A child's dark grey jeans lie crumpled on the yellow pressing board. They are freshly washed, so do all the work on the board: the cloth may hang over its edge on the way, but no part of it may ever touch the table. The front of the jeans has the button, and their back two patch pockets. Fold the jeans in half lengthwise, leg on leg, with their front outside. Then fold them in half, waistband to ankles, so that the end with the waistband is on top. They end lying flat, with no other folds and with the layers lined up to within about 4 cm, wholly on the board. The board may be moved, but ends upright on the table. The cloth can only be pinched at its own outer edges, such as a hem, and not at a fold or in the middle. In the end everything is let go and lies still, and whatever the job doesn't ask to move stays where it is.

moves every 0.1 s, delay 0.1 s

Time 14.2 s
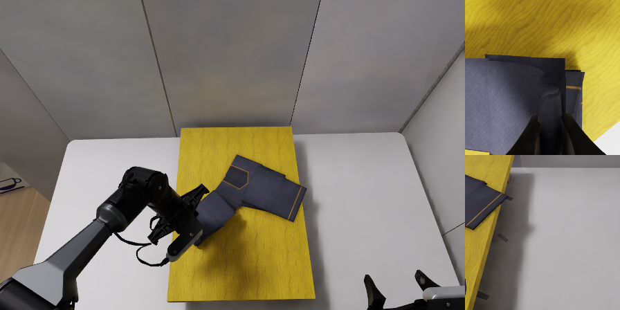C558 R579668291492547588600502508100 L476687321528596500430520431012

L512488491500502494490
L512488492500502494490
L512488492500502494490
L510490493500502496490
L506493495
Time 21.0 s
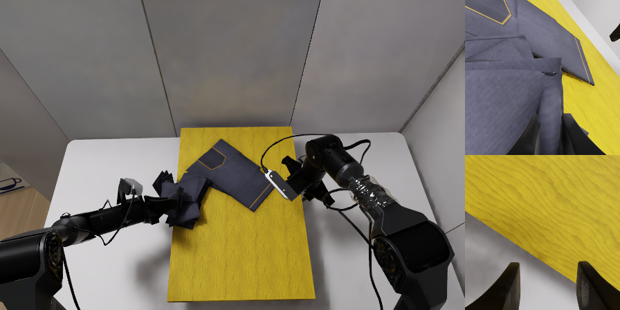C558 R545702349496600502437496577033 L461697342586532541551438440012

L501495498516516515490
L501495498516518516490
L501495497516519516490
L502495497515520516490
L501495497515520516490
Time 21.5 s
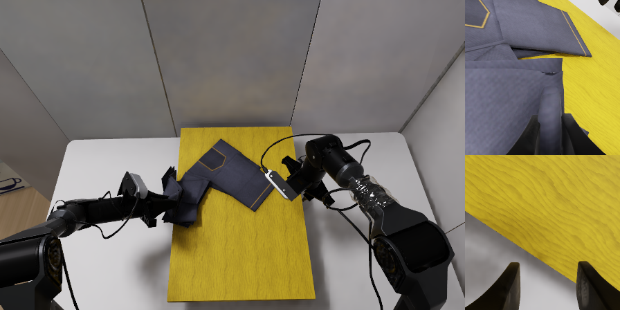C558 R545702349496600502437496577033 L461695341587541527545459421012

L502495497515519516490
L502495496515519516490
L502495497515519517490
L501495498515519517490
L501495498514519517490
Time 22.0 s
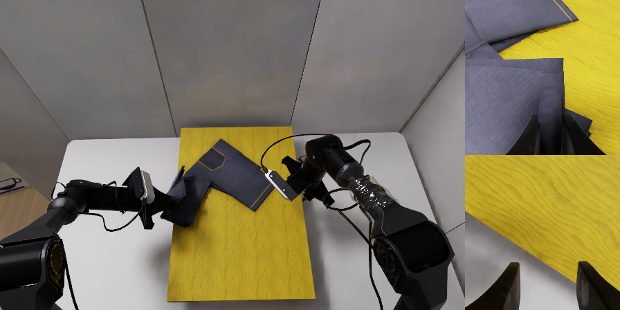C558 R545702349496600502437496577033 L462694340582555513528479406012

L500496499514519517490
L500496499514519517490
L500496499514518517490
L501496499513518516490
L501497499513518516490
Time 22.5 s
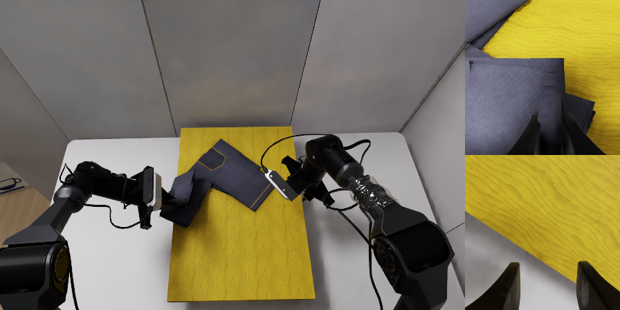C558 R545702349496600502437496577033 L462693339571571502506497400012

L501497500513518516490
L501497500513519517490
L501498501513519517490
L500498501513519517490
L500498501512518516490
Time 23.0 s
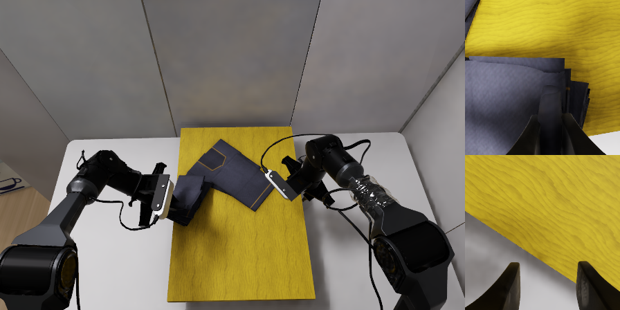C558 R545702349496600502437496577033 L463694338553585495480507402012

L501498501512518516490
L502499502512519516490
L502500502511519516490
L504505502510520516490
L506510501508520516490
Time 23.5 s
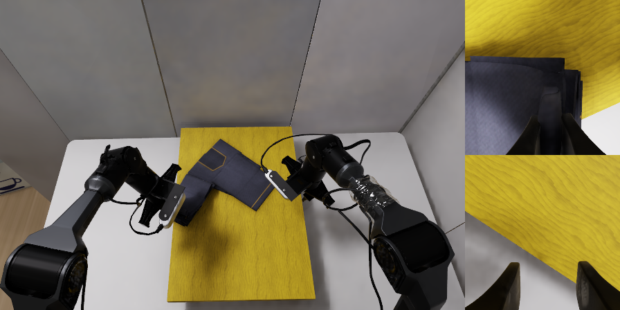C558 R545702349496600502437496577033 L464696337533594494454511412012

L517514500504517511490
L524514501501513506490
L525511502500509502490
L524506502501507500490
L521501502502505499490
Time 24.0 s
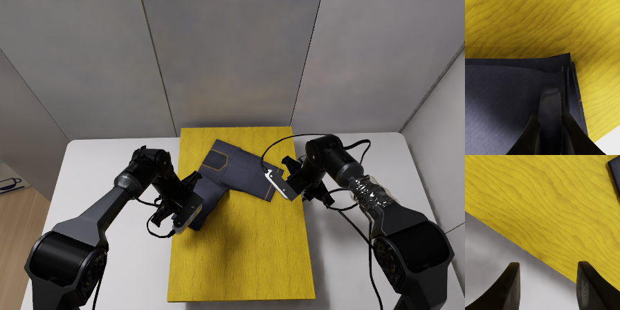C558 R545702349496600502437496577033 L472702336523597488439505421012

L519499503502504498490
L518498503502503498490
L516497503502503498490
L515497503502502498490
L514496502502502497490
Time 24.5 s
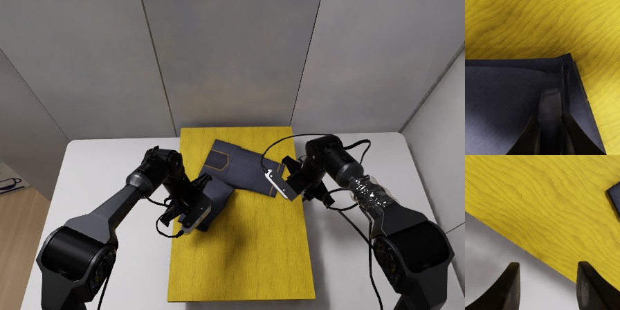C558 R545702349496600502437496577033 L477703336523597488436505424012

L514496502502502497490
L515496502503502497490
L513496503503502498490
L510496504503502498490
L508496505503501498490
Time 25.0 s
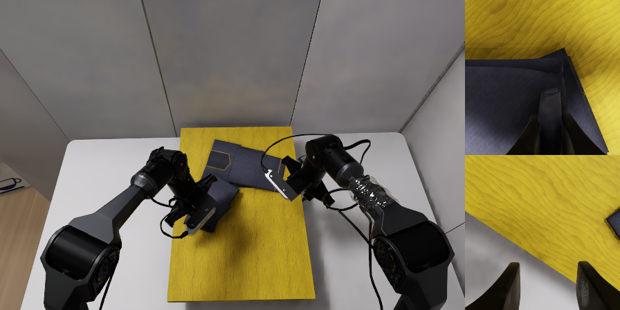C558 R545702349496600502437496577033 L480703335524596487434506425012

L506496505503501498490
L506496504503501498490
L506496504503501498490
L505497504
L504497504
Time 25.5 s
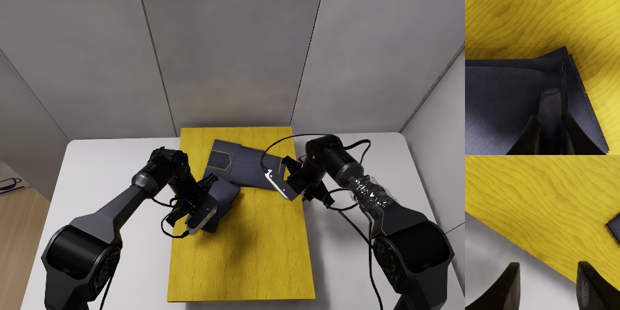C558 R545702349496600502437496577033 L480703336524596487434507425012

L503498503
L501499502
hold
hold
hold
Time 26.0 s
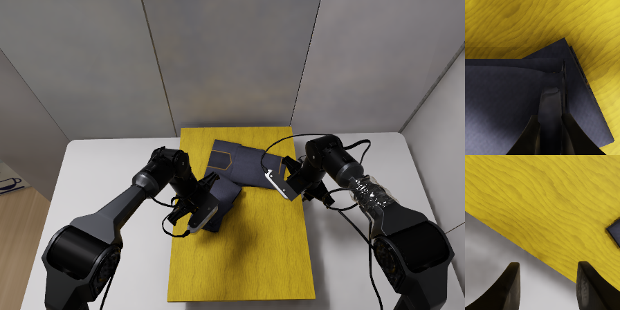C558 R545702349496600502437496577033 L481702336525596489434509425012

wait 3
L498500496
L497500492499500501490
L493500480
L490501471498501502490
L487501462497502503490
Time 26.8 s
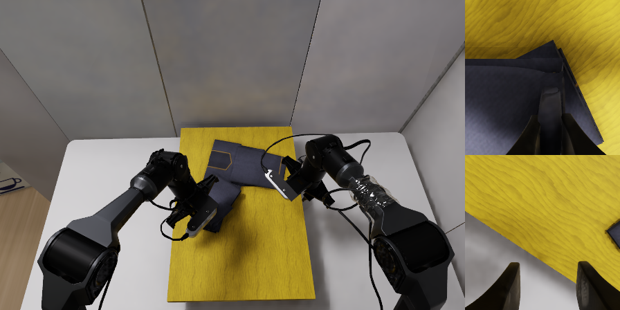C558 R545702349496600502437496577033 L480702332525596488434508425012

L486501459497502503490
L482502459497502504490
L480502462498501504490
L484502474498501503490
L481503482499499503490
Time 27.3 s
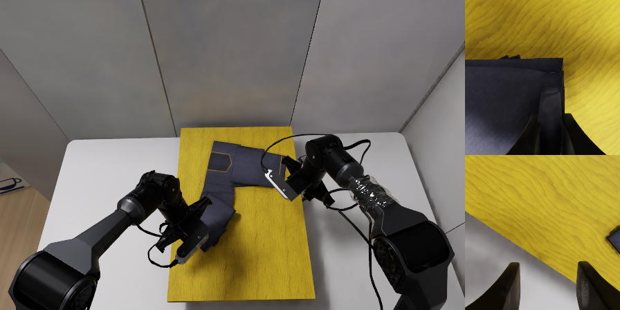C558 R545702349496600502437496577033 L475702317522596485432504427012

L479503489499498504490
L476504490499497504490
L481503494500498504490
L482503497500498504490
L484503499500498503490
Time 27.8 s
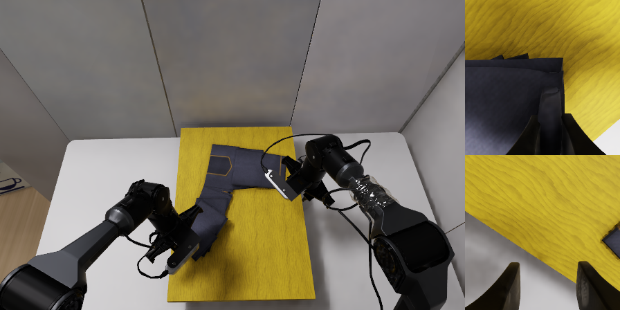C558 R545702349496600502437496577033 L470702313521597485434502425012

L483503499500497503490
L483503499500497503490
L484503499500498503490
L484503499500498504490
L485503499500498504490
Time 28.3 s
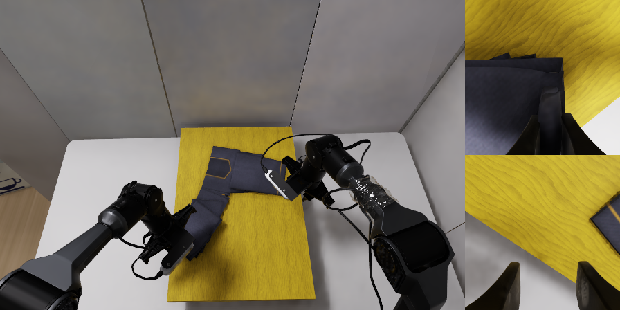C558 R545702349496600502437496577033 L466702313520597486437502423012

L488503498500499503490
L491502498
L493502498
L493502499
L493502499
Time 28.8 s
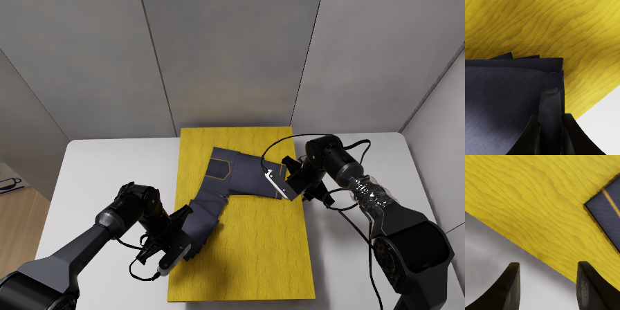C558 R545702349496600502437496577033 L465702313519597486437502423012

L493502499
L494502498
L496501498
L498500499
hold
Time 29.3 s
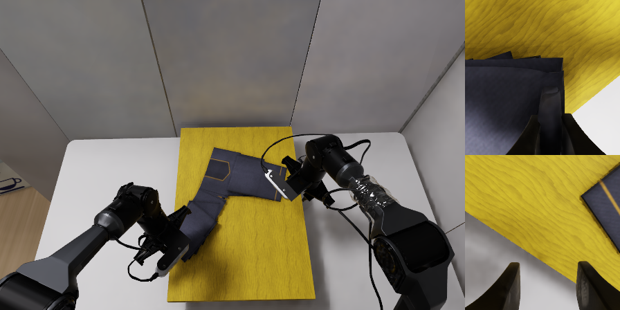C558 R545702349496600502437496577033 L463703313518597486437501423012

hold
hold
hold
hold
hold
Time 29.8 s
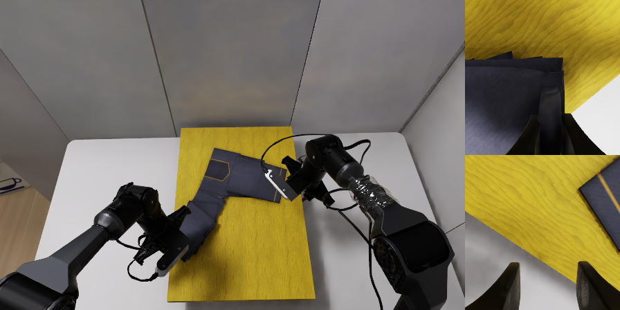C558 R545702349496600502437496577033 L463703313518597486437501423012

hold
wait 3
L508500513498494496490
L516500526496488491490
L520501532495485488490
L522501530495485487490
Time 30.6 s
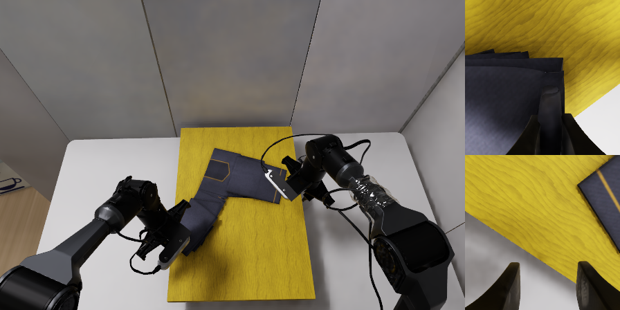C558 R545702349496600502437496577033 L465703319524596486444502417012

L518501522496489490490
L514501516498492493490
L510500511499496496514
L508498509500497497510
L505487509500498498516
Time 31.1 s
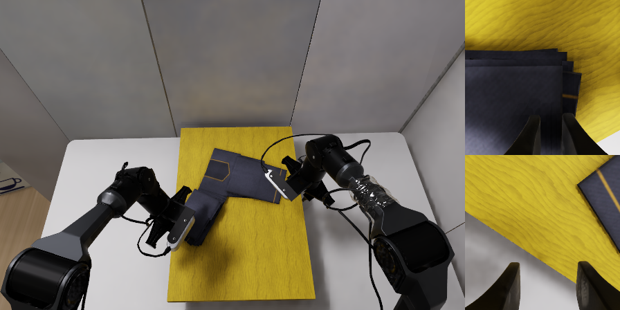C558 R545702349496600502437496577033 L469703325533593486453504412021

L503476507501497499508
L506481507502491503500
L508490507503485507500
L510497508504481510500
L512499509506479510500
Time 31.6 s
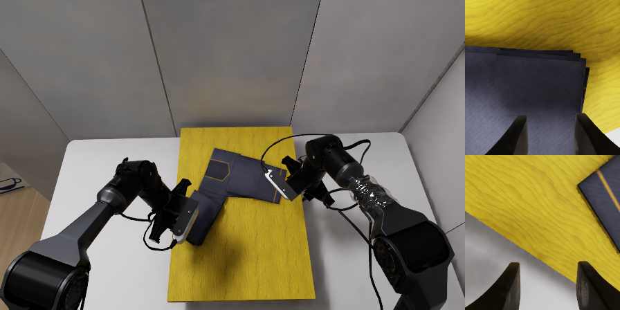C558 R545702349496600502437496577033 L470698327529595490465501407029

L514498510508478509500
L515497509509477508500
L515497507509476507500
L515497506508476507500
L515497505508476506500
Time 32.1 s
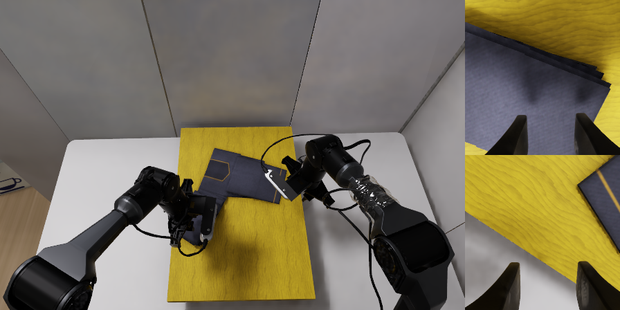C558 R545702349496600502437496577033 L474698328514599503495504400029

L515497505509477505500
L517497506510477503500
L517497506510477502500
L518498506510477502500
L518499506511477502500
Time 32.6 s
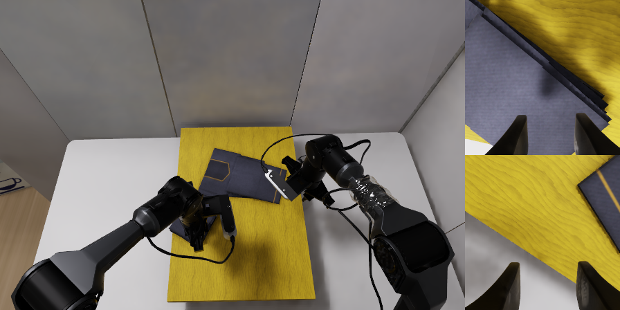C558 R545702349496600502437496577033 L478697328502599516526515405029

L519501505511477501500
L518502504511478501500
R493501513502501501500 L517502504511479500500
R487501524503502503500 L515502503511481500500
R486501526503503503500 L513501502509485500500
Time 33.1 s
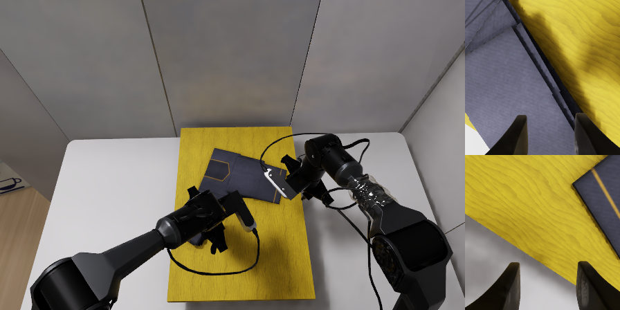C558 R543702352495600503437494577033 L484697329491595529553529420029

R486501524503503503508 L511501502507488500500
R488501520503503503508 L509501501506491500500
R489501517502503503505 L508501501506492499500
R491500514502502503500 L508501501505494499500
R492500512502502502500 L508501501504495500500
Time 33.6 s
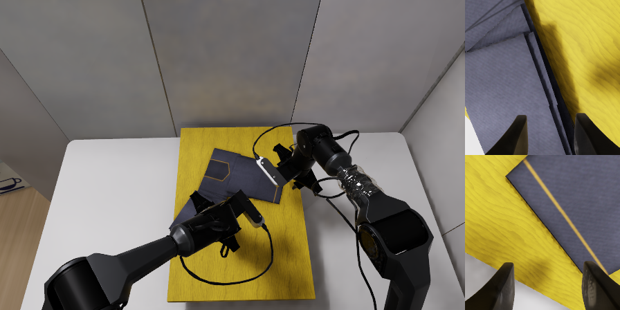C558 R538703360491599507439489578040 L486697329485592535564536432029

R493500510501502502500 L507501501504496500500
R494500509 L506501500503497500500
R496500505 L508501500507492500500
R498499502 L510501499510487500500
L510501499513483501500
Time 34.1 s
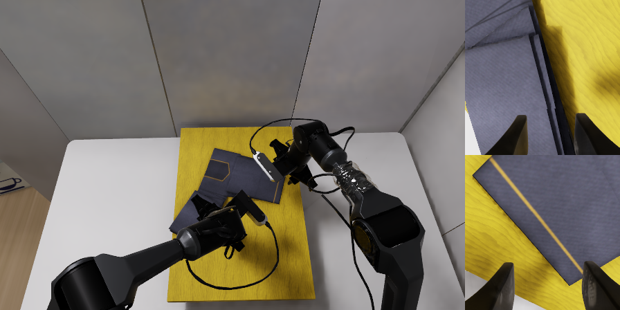C558 R536703363490599508440488579040 L487698329480590539570541442029

L509500498515482501500
L506500499511488501500
L505500500506494500500
L504500501503499499500
L504500501
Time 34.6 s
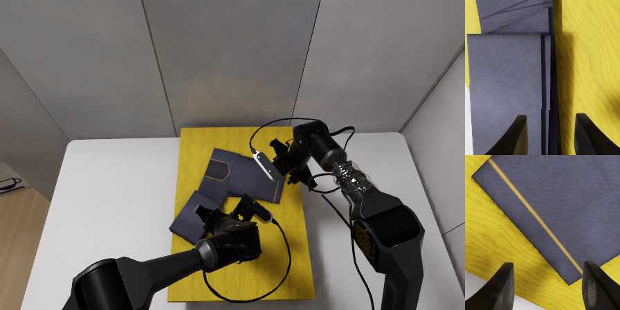C558 R536703363490599507440488579040 L489698328471584546577549459029

L504501501
L504501500
L504501500
L504501500
L503501500
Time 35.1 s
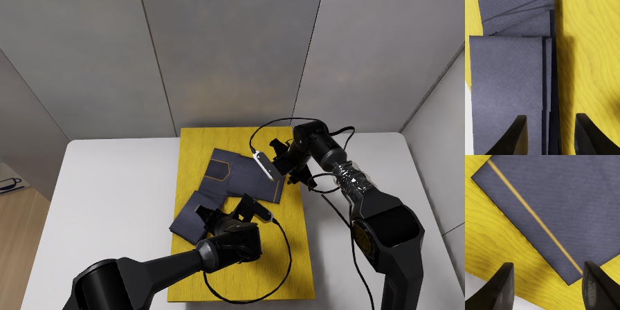C558 R536703363490599507441488579040 L489697328471583547577549460029

L502501500
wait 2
R499505499500496499500 L492503491497499494496
R498511497499492498500 L483505482494499487500
R497515497498490497500 L478508477493498483500
R498517497498489497500 L479508477493496482500
R499514498498492497500 L486506484495496487500
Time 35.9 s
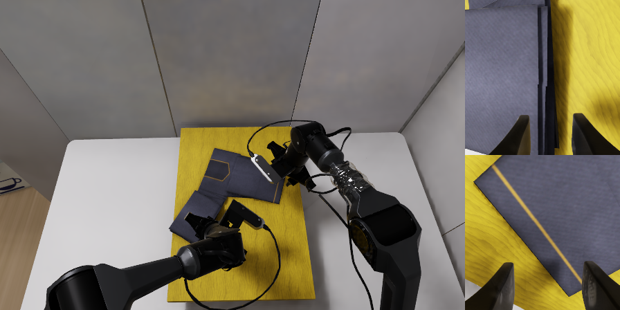C558 R535706362491599505435490575041 L483700322483589543583537457026

R501513500499495498500 L491509492496498491500
R501512501499497498500 L494512498498499495500
R501512502499498498500 L495513500498499497500
R501509502 L496508500499498498500
R501507503 L496507501
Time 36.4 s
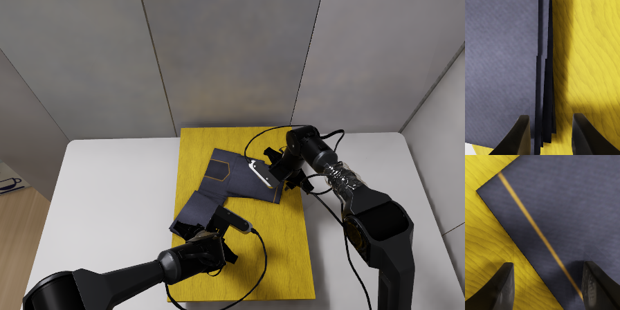C558 R534711361492600501432494573041 L481704320489591540586529458026

R501505504 L496509501
R501506504 L495510501
R501507504 L495510502
R501509503 L495510502
R501510503 L495509502
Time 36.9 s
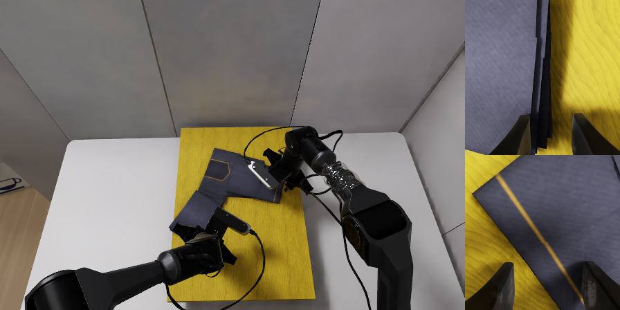C558 R534711361492600500432494573041 L481707320490591541586528458026

R502509503501498499460 L496507501499499500474
R501509503501498499460 L495507500499499501474
R503510503500499499473 L495507499498499501488
R504510502500500499489 L495505499
R504510502499500498489 L496504499
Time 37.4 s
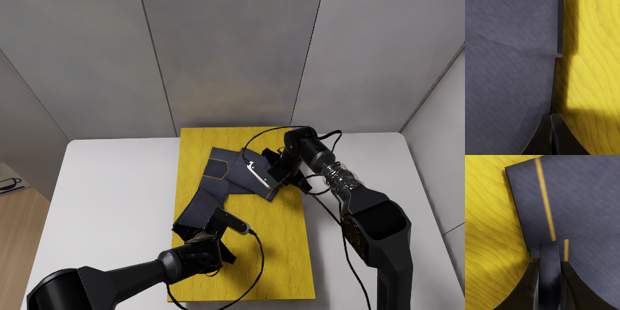C558 R533711362491600502431493572012 L480708321490591541586528458000

R503510500499500498489 L496503499
R503509499 L497503499
R504509498 L497502499
R504509498 L498502499
R504509498 L499501499
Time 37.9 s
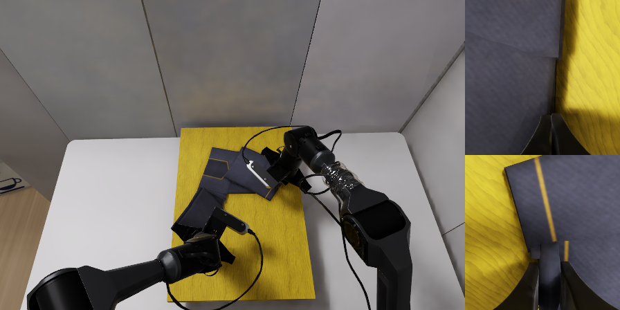C558 R533711363491600503431492572012 L479708321490591541586529458000

R504509498
R504509498
R504509498
R504509498
R504509498
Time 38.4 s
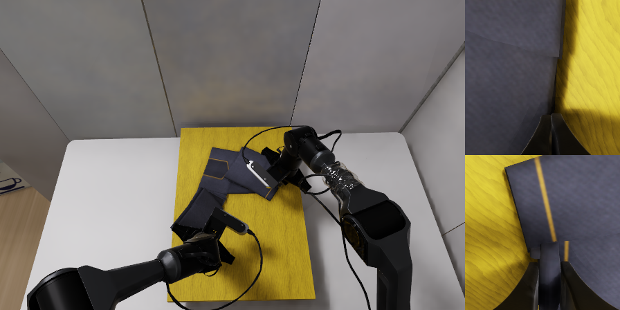C558 R533711363491600503431492572012 L479709321490591540586528458000

R504509498
R508490487502504500490 L507479496500505494530
R511472476505508501490 L515458493499509488530
R515460463507512502490 L502445501499512486521
R516449460511515504490 L486441512499513486500
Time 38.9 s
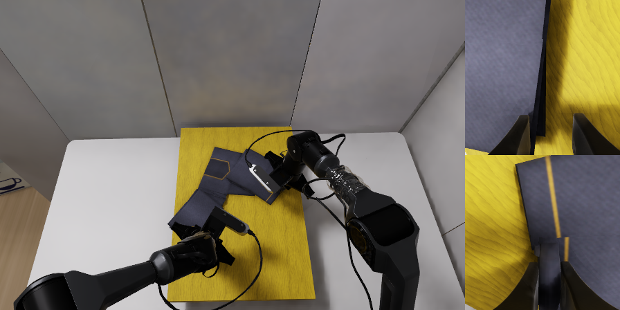C558 R536708356492600504436492576012 L481700319500592539585520452029

R514451463512515504490 L473453521501511490500
R512460465510513504490 L470465523502509493500
R511466467508512503490 L471472523503507495500
R508476478506508502490 L482480516503505496500
R508476478507508503490 L482479518505504495500
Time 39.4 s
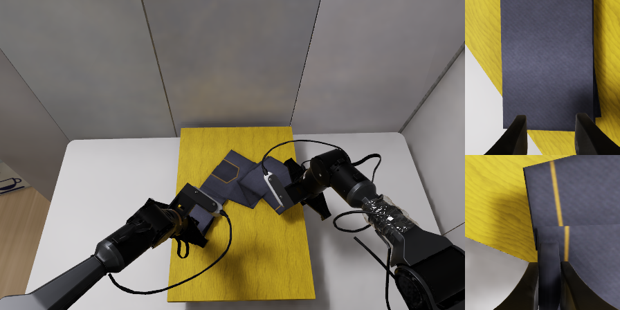C558 R542693341489598516451481585012 L468688327512592537581512443029

R509474476508509503490 L479477521507503495500
R511470470509511504490 L473474526508503495500
R508475479508508503490 L482478519507503496500
R508473481509508503490 L481478519508503497500
R509470480511508504490 L477477521510503497500
